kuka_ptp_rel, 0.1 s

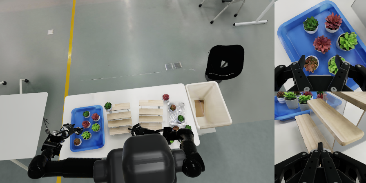R joints 35 -3 -13 62 -126 -21 -9, 265 76 68, 31 81 -49, 93 -35 0, 0. L joints -30 74 -15 -79 -69 16 25, 285 484 145, 38 -18 -91, -43 -90 0, 74. Camera 24 4 1356, 41 0 -91, -4 -100 -1

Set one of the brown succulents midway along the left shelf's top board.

L: PTP_REL {A1 0.07, A2 -0.99, A3 0.28, A4 2.12, A5 0.37, A6 -0.33, A7 0.89}
L: GRIP(74.3)
